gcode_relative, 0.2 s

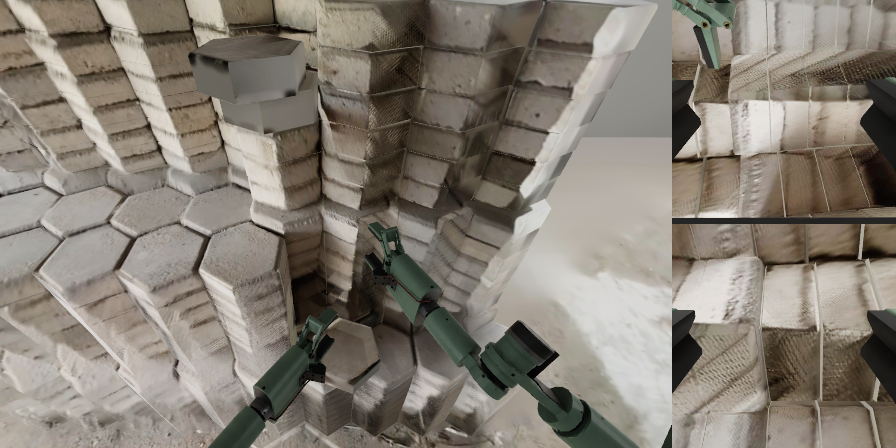R 594 -105 1061, 92 39 -4, 6 -4 100, 74. L 457 -14 958, 79 -60 -12, -9 7 -99, 74. Base. Head -4 42. Camera 103 -7 1548, 75 -4 -66, -5 -100 0

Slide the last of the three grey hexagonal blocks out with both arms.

T1 G91 G1 X-56.6 Y-7.4 Z-57.0 A-2.5 B0.7 C2.8 S75.4
T2 G91 G1 X0.0 Y0.0 Z0.0 A0.0 B0.0 C0.0 S75.4
